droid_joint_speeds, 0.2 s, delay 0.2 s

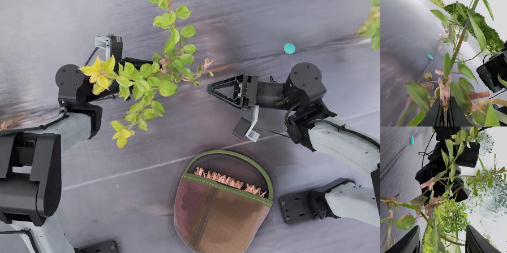R joints 12 86 27 49 -56 -108, 307 -100 156, 36 93 -11, -12 16 98, 40. L joints -19 129 61 69 66 -42, 402 12 122, 9 -100 1, -76 -6 65, 7. Camera 135 -2 828, 16 -4 -99, -24 -97 0

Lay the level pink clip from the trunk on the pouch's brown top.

[0.00, 0.00, 0.00, 0.00, 0.00, 0.00, 0.59, 0.11, 0.00, -0.15, 0.14, 0.13, 0.00, 0.98]
